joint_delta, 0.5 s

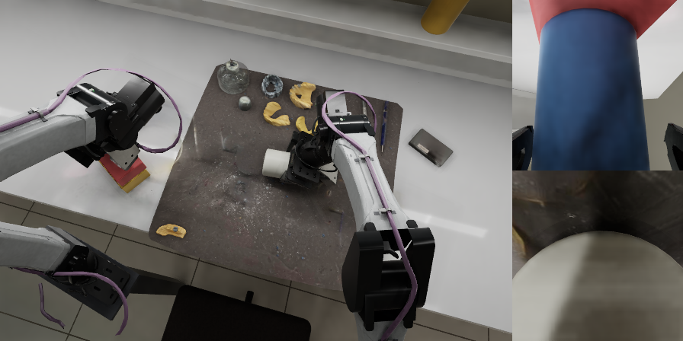R joints 31 147 126 -61 -27 107, 407 28 31, -13 46 -88, -96 -28 0, 65. L joints -3 86 53 -58 -50 90, 246 424 142, 4 77 -64, -100 7 1, 89. Camera 112 -42 761, 32 17 -93, 46 -89 0

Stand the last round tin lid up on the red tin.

R535434505509521448486 L443501571371503414501
